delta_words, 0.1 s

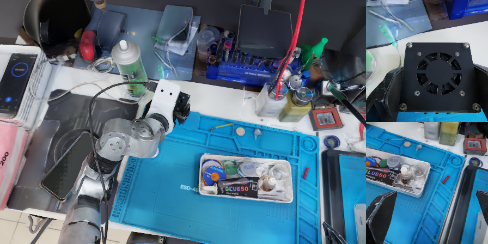R 284 444 3, -17 59 79, 98 1 20, 82. L -21 550 281, 31 57 76, 92 1 -39, 62. Camera 620, 0 92 38, 100 0 0

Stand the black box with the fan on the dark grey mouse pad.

R right 0 L left 59 up 5 near 19 cw 3 tipright 1 close 11
